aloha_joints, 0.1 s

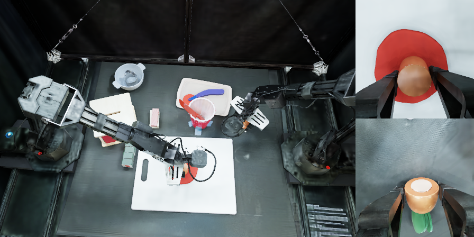R joints -31 1 47 1 40 -77, 135 -242 18, -1 0 -100, 69 72 0, 39. L joints -9 22 12 6 35 -14, -64 -7 38, 0 -34 -94, -100 1 0, 36. Camera -310 3 958, 43 2 -90, 5 -100 1
[-0.158, 0.379, 0.212, 0.110, 0.614, -0.243, 0.52, -0.539, 0.023, 0.827, 0.012, 0.705, -1.336, 0.56]

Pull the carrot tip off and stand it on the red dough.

[-0.162, 0.386, 0.205, 0.112, 0.612, -0.246, 0.00, -0.545, 0.021, 0.820, 0.012, 0.714, -1.342, 0.00]
